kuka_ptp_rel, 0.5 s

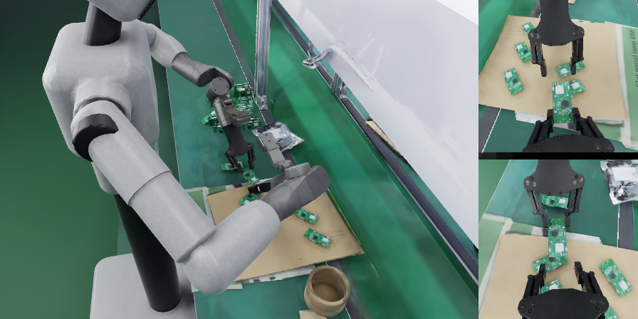R joints 50 48 -73 -91 23 9 60, 342 -54 80, -18 68 -71, 97 26 0, 47. L joints -28 58 62 -117 -37 27 -22, 317 28 81, 20 -74 -64, -97 -26 0, 31. Camera 131 -784 869, 15 73 -67, 98 -20 0

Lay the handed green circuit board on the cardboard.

R: PTP_REL {A1 -0.52, A2 -2.28, A3 -0.78, A4 -2.56, A5 -0.33, A6 4.10, A7 -2.97}
R: GRIP(48.1)
L: PTP_REL {A1 -0.07, A2 0.05, A3 0.10, A4 -0.06, A5 -0.10, A6 -0.02, A7 0.01}
L: GRIP(19.4)
